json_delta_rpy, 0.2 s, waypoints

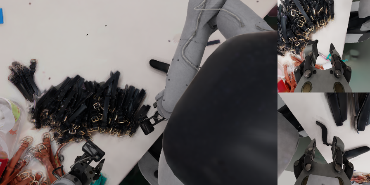R 159 -60 40, 0 0 -100, 93 -36 0, 54. L 252 239 142, 0 -51 -86, -100 0 0, 35. Camera 206 51 931, 9 -12 -99, -79 -61 0

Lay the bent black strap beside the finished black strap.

{"right": {"position": {"x": 1.4, "y": 2.3, "z": -11.5}, "rotation": {"roll": -0.1, "pitch": 0.0, "yaw": 0.2}, "grip": 0.28}, "left": {"position": {"x": 0.1, "y": 0.0, "z": 0.0}, "rotation": {"roll": 0.0, "pitch": 0.0, "yaw": 0.1}, "grip": 0.30}}
